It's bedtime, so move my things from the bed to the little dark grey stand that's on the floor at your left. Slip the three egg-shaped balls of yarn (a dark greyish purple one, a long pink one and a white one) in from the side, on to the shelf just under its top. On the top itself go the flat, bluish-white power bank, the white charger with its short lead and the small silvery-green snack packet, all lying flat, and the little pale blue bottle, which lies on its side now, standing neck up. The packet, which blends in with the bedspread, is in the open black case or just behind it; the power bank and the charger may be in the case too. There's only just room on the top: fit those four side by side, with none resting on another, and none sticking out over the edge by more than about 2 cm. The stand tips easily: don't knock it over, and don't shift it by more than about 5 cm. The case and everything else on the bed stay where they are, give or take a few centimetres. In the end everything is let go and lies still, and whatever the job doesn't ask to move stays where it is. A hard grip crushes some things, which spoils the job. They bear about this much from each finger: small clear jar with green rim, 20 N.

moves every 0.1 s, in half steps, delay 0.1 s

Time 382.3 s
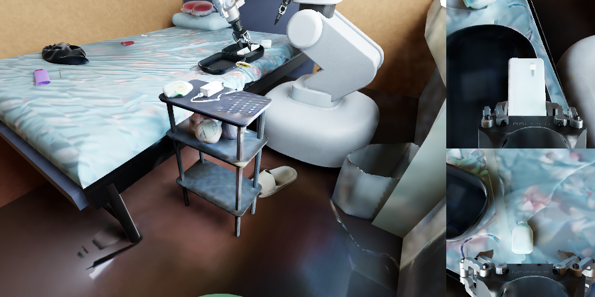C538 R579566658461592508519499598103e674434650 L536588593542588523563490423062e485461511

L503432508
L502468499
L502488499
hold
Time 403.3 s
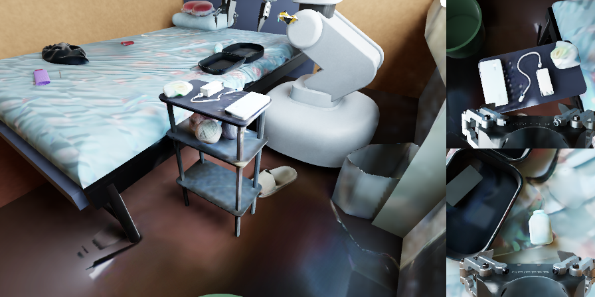C538 R505567639498599485401500515103e589459653 L512533408479596481434500575103e617437420

R567408520498508501500
R568410521498508501500
R565408521500508500500
R566410522500508500500
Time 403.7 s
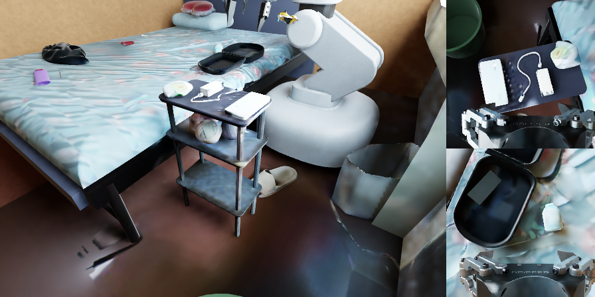C538 R519549644497599484402500522103e607449660 L512533408479596481434500575103e617437420

R565408521499508503500
R553428517499508503500
R537446511500506500500e543458499
R518474502e515468497
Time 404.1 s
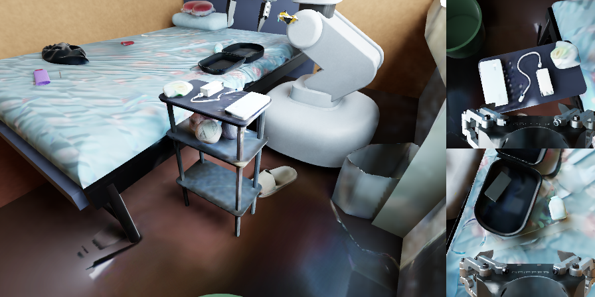C538 R531533648495599484404499527103e622442663 L512533408479596481434500575103e617437420

R506492505
hold
hold
hold
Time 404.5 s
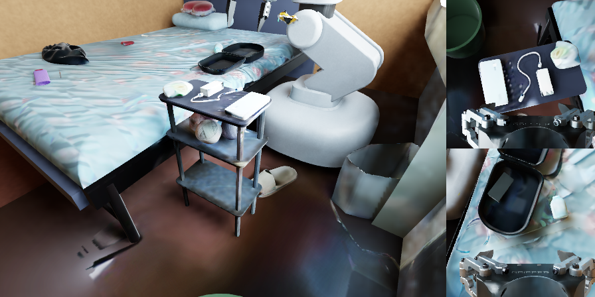C538 R532531649495599485404500528103e623438662 L512533408479596481434500575103e616437419

L497502502e495500496
L487508509502502499500e487502492
L475518520504506499500e474506484
L461526532508508502500e465510478
L451534541509510503500e454516471
L440542553509514503500e440520466
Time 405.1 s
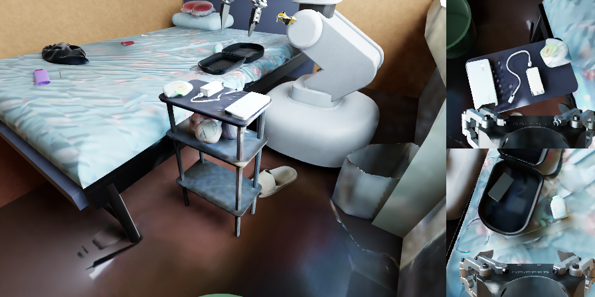C538 R532531649495599485404500528103e623438662 L506537413477596485437497578103e611438416

L433548568512516504500e428522462
L426552580514518503500e416524463
L421554590514520503500e403528465
L417556605515522504500e391530468
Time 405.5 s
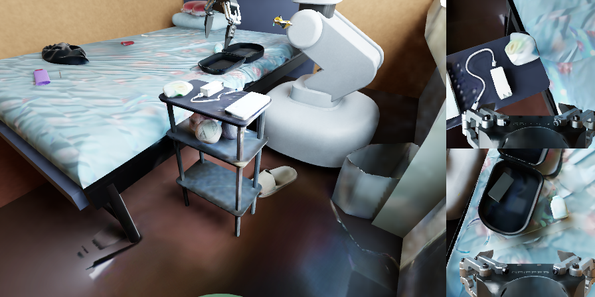C538 R532531649495599485404500528103e623438662 L491546428474596496448489584103e595443409

L418558617515524504500e381530475
L421558629514528503500e369532483
L424556640512530504500e360532494
L426554650513532505500e354528506
